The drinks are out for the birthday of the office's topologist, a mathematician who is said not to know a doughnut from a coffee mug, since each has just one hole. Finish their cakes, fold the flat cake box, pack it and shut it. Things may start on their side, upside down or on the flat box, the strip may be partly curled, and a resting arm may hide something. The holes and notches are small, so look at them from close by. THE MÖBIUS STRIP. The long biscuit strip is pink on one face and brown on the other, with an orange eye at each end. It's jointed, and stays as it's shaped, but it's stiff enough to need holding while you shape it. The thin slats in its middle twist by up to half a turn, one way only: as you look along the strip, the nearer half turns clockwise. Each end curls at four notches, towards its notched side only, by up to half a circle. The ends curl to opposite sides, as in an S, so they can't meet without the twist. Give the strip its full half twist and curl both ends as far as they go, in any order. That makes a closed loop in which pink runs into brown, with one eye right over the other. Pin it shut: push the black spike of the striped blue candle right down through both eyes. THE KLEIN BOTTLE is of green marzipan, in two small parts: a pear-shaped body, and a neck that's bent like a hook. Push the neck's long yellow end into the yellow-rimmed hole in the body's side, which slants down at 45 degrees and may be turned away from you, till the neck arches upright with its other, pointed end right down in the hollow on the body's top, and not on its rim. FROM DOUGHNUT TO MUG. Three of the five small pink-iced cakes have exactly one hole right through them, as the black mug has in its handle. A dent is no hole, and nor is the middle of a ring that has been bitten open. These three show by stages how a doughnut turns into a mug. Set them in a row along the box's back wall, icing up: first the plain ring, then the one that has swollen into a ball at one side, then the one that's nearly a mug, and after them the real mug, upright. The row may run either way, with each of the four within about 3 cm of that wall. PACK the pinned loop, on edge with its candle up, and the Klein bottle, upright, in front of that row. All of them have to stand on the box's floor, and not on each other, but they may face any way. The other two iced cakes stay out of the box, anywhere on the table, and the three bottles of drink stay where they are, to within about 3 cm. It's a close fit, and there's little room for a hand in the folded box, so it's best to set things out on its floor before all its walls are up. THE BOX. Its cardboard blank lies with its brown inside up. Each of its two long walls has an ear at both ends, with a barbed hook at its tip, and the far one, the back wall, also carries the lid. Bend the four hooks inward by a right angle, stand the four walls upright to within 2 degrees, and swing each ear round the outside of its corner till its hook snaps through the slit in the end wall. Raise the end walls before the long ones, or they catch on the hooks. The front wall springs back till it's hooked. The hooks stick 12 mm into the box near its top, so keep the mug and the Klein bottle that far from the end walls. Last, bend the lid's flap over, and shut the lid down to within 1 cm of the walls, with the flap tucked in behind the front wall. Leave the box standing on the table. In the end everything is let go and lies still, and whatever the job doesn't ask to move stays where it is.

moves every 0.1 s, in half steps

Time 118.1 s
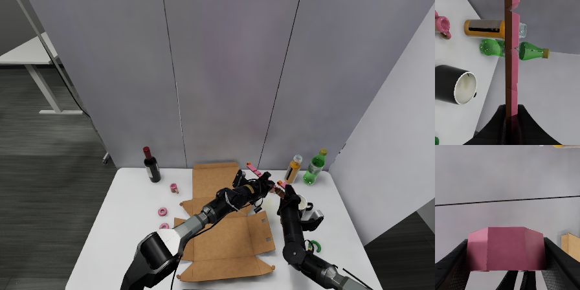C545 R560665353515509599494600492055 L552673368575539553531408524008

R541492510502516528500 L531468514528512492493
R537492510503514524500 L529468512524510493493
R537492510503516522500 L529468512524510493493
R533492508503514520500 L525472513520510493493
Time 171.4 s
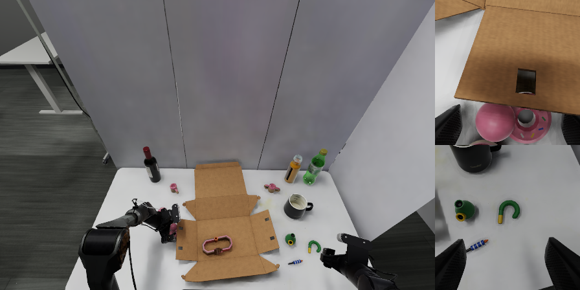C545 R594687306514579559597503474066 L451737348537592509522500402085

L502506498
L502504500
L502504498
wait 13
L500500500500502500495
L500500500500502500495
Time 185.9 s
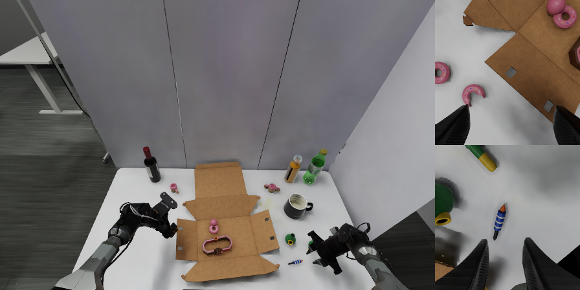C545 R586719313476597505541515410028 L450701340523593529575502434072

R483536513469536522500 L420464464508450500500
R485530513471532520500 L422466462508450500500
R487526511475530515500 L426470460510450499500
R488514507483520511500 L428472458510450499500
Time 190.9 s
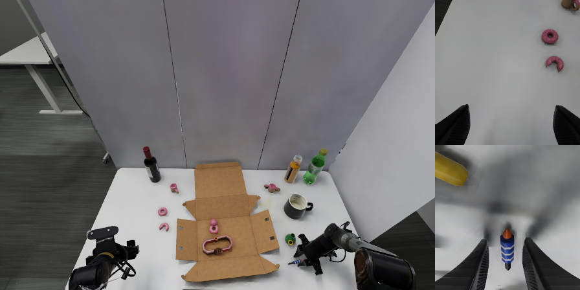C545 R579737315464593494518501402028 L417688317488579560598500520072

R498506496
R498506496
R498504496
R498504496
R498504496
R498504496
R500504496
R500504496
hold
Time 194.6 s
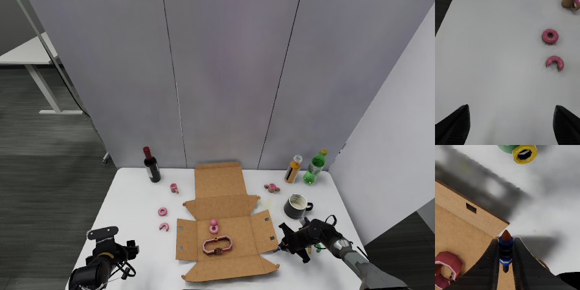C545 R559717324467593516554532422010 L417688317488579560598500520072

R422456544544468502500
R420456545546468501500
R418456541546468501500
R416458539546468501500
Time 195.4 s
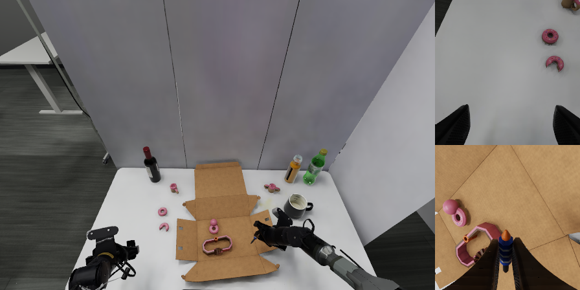C545 R535709332458582538574556462010 L417688317488579560598500520072

R415474525546470497500
R417482523546472495500
R419488519546474493500
R425494516547478489500
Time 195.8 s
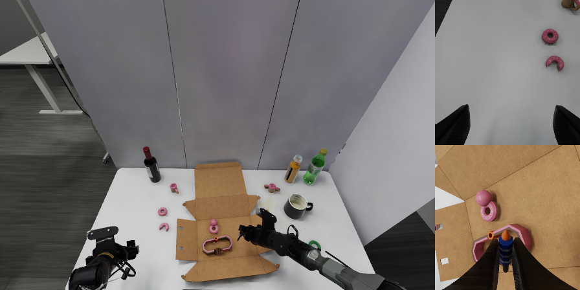C545 R521707334452573549580560489010 L417688317488579560598500520072

R427498516547480487500
R433500518549482483500
R439500517549484479500
R449504517549488475500
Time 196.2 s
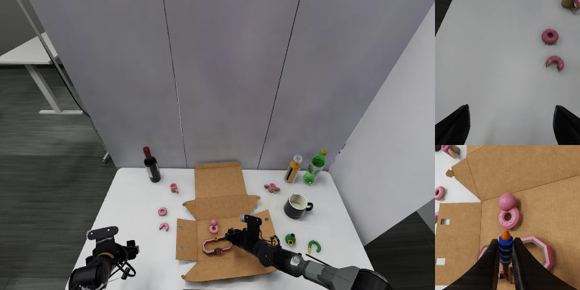C545 R509710335452564560585552513010 L417688317488579560598500520072

R455504517549490475500
R457500516549490475500
R459498514549492475500
R463496514549494473500
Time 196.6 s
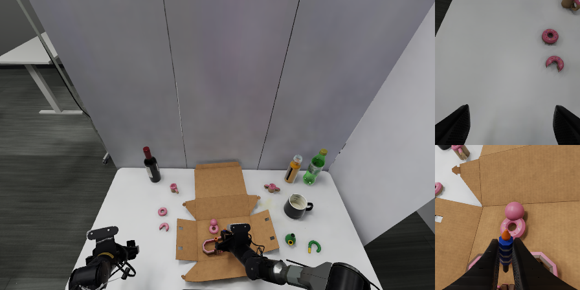C545 R503713335457556571590533529010 L417688317488579560598500520072

R469492514545496475500
R479488513535498484500
R481486511529500486500
R481488511527500486500
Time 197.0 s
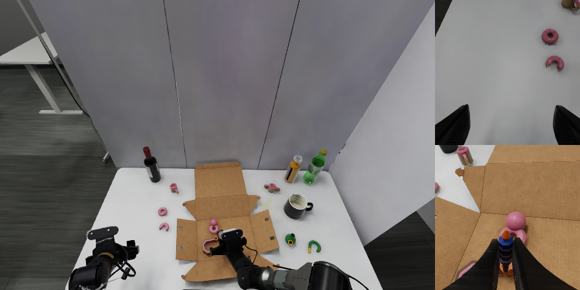C545 R499715336461547579592516535010 L417688317488579560598500520072

R478490509529500484500
R484488509522500491500
R486488507522500491500
R484490507521500489500
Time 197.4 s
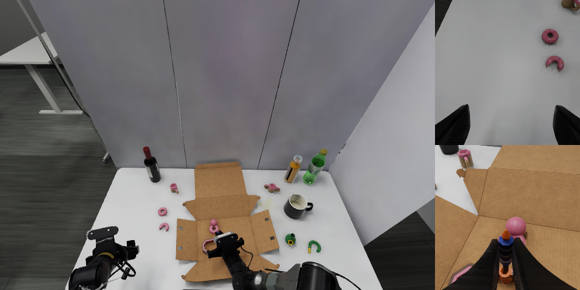C545 R498716336464542583593504537010 L417688317488579560598500520072

R484490507522500491500
R488486507516502495500
R492484506510502499500
R494484506506502502500
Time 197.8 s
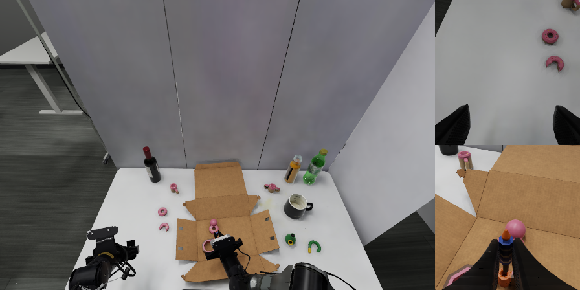C545 R497716336466539586593498537010 L417688317488579560598500520072

R494484506
R494484506
R492484506504500504500
R492484506504500504500
R492484506504500504500
R492484506504500504500
R492484506504500504500
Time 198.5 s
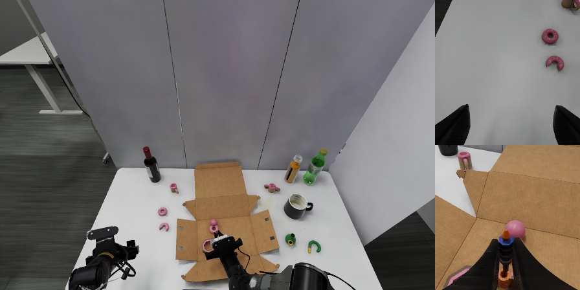C545 R496716336467539586593498537010 L417688317488579560598500520072

R494486504
R496490504
R498492502
R498494502
R498494502
R498494502
R498494502
R498494502
R500496500
R500496500
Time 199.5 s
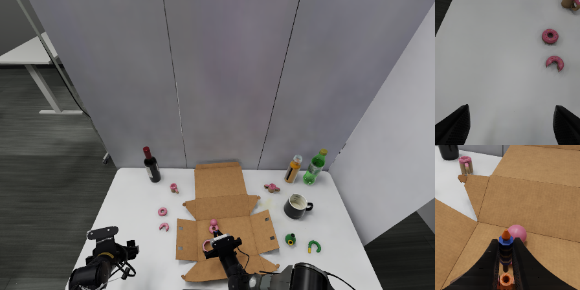C545 R496715337466537586593498537010 L417688317488579560598500520072

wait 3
R500502500
R500506500
R500514500
R500520500
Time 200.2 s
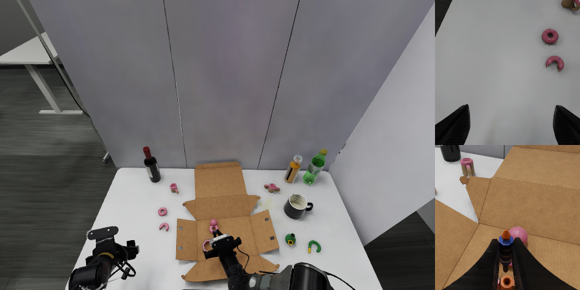C545 R495715337466536587593497538010 L417688317488579560598500520072

R502520498
R502522498
R502522500
R502522500
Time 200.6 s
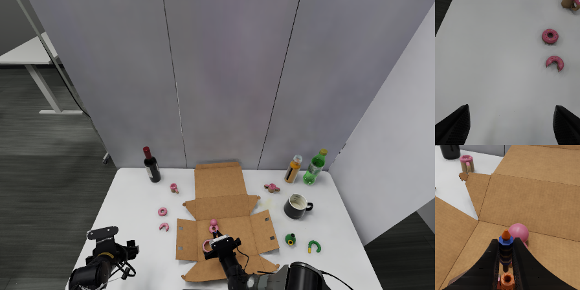C545 R495717337466536587593497538010 L417688317488579560598500520072

R502520500
R502520500
R502516500
R502512500
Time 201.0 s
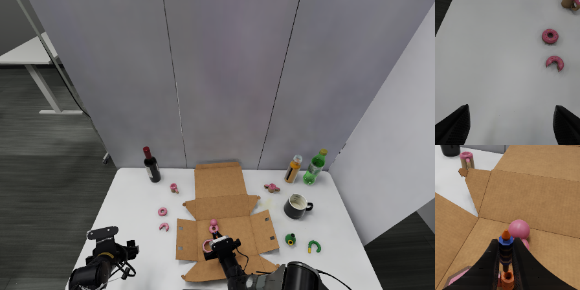C545 R495719337465536587592497538010 L417688317488579560598500520072

R504508500
R504508500
R504508498
R504508500
R504510500
R504510500
R504510500
R504510498
R504510498
R504508500
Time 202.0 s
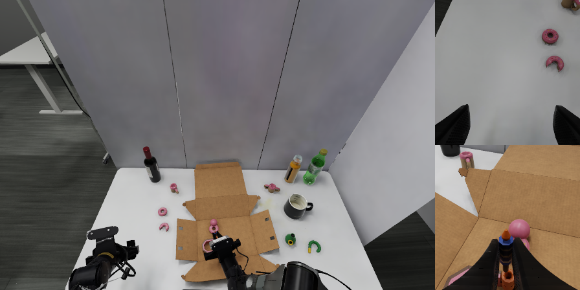C545 R495719337465536587593498538010 L417688317488579560598500520072

R504506500
R504506498
R504506498
R504506500
R504506500
R504506498
R504506500
R504506500
R504506500
R504506498
R504506498
R502506500
R504506500
R504506500
R504506498
R502506498
R502506500
R504506500
R502506498
R502506498
R504506500
R504504500
R502504498
R502504500
R502504500
R502504498
R502504500
R502506498
R504506498
R502504500
R502504500
R502504500
R502504500
R506508500500502498500
R508510502
R508508502
R506506502
R506504502
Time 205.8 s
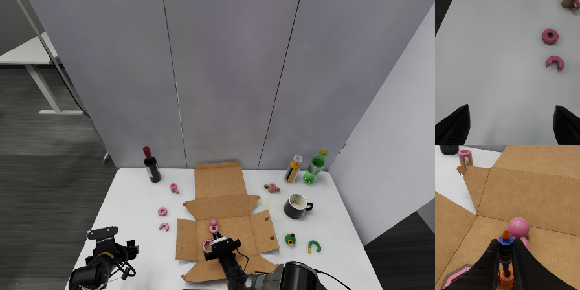C545 R495720337466536587593497537010 L417688317488579560598500520072

R506504502
R506504502
R506504502
R506504502
R506504502
R506504502
R504502500
R504502500
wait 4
R500502500
R498504500
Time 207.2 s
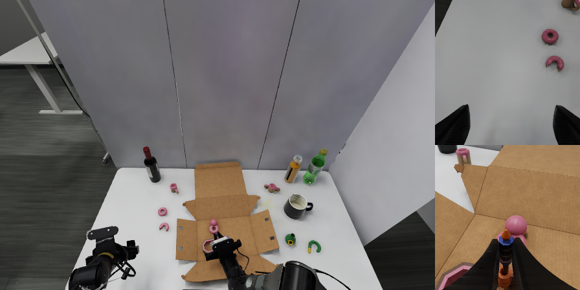C545 R496721337467537587593497537010 L417688317488579560598500520072

R498508500
R498510500
R496512500
R496514500
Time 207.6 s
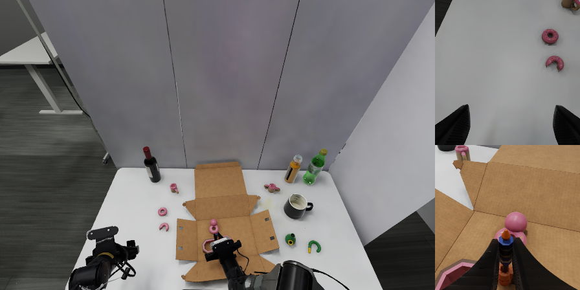C545 R496723337467537587593497537010 L417688317488579560598500520072

R496516500
R496516500
R496510500
R494510500
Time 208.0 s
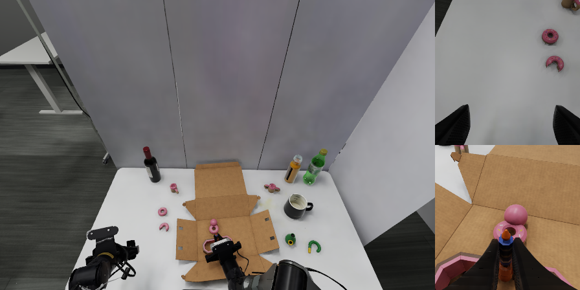C545 R497726337467537587593496537010 L417688317488579560598500520072

R494510500
R494508500
R494506500
R494506500
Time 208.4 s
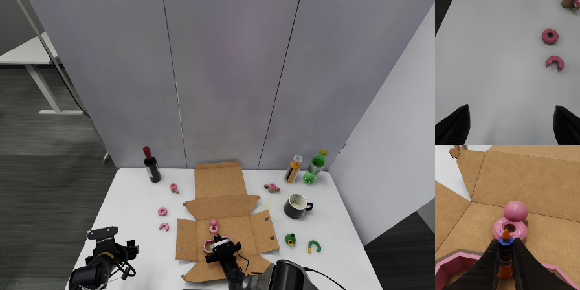C545 R497727337467537587593496537010 L417688317488579560598500520072

R494506500
R494506500
R494506498
R494506498
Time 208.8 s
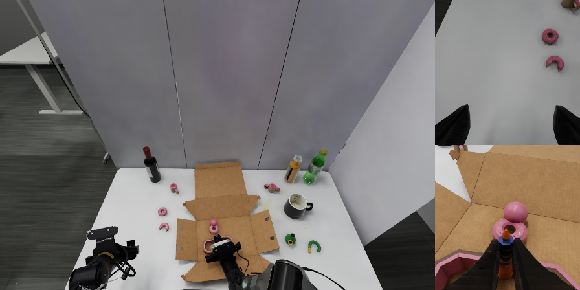C545 R497727337467536587593497537010 L417688317488579560598500520072

R494506498
R494506498
R494506498
R494504498
R496504498
R498504498
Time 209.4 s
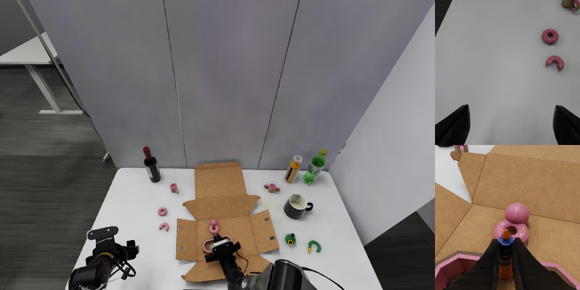C545 R496727337467535587593497537010 L417688317488579560598500520072

R498504498
R498506496
R498504496
R498504498
R498506498
R498506496
R500504496
R500504496498498498514
R500504496498498498511
R500504498498498500506
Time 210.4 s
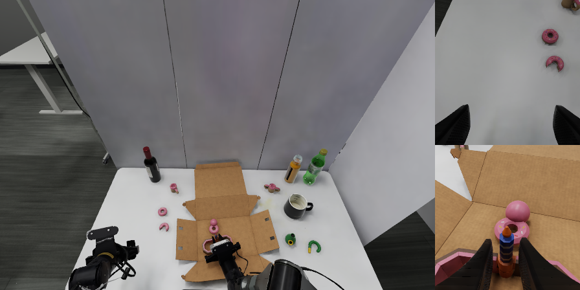C545 R496728337467536587593497537021 L417688317488579560598500520072

hold
hold
hold
hold
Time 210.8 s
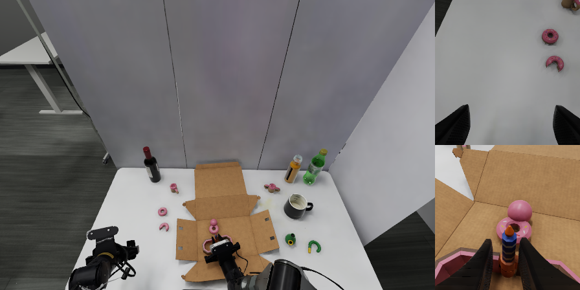C545 R496728337466536587593497538021 L417688317488579560598500520072

hold
hold
hold
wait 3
R501492488 L503506526492500498495
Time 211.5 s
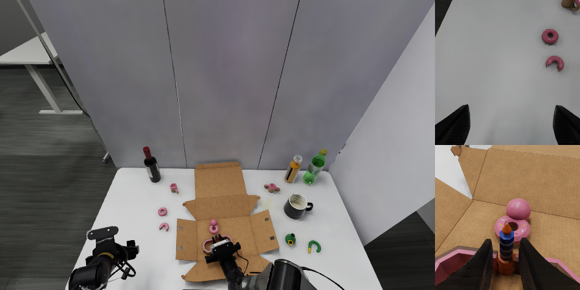C545 R496728337466537587593497538021 L417688317488579560598500520071

R505488476 L505512552484502497495
R508486467 L506520576478500495491
R512484463 L507522588480500495493
R514482467500502502500 L509522586482500497500
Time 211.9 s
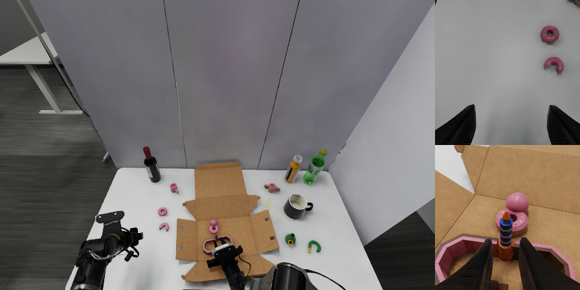C545 R498727332466538586592497538021 L418691327490586549598500520061

R521482475496504502500 L513524585486502497500
R527484480494504502500 L515526585486502499500
R531488482492504500500 L517528587486500499500
R521494487492502500500 L514520565492500498500
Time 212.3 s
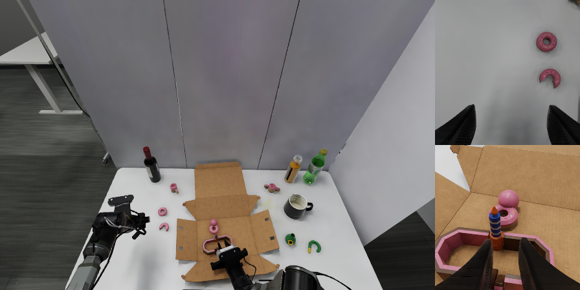C545 R502725329467540585593499537021 L420695340492591541598500520061

R530498494488502501500 L516522565494500500500
R540500502482504503500 L520526571494502500500
R550502507478504503500 L523530583494502500500
R538502506482502503500 L518522563
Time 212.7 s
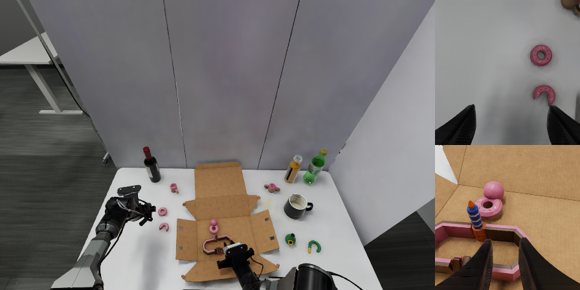C545 R509725329468548582594503535021 L422699351492592537598501519061

R540498506480502503500 L522524563
R548496505478502503500 L526528569498502500500
R560494507474504505500 L531532580
R546498503480502503500 L523526561
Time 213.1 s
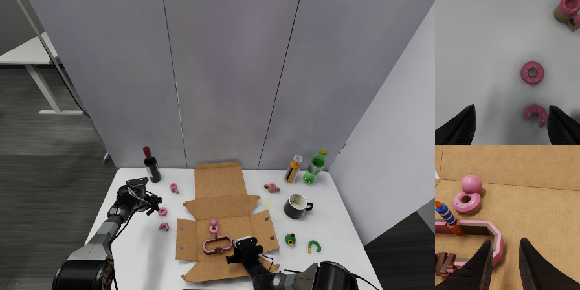C545 R518724331469557576594510532021 L426703362492593536598501519061

R548490499480502505500 L525526561
R558484497480502507500 L528530567
R570478496476504507500 L534534578
R552486495482502505500 L527528559
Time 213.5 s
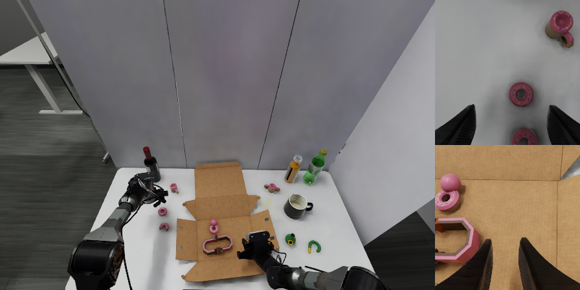C545 R528721331468564570595517527021 L429707372492593536598501519061

R552480491484502505500 L529528556
R557472489486502505500 L534530562504502500500
R571464488486504507500 L540536574
R551474489488502503500 L533530556
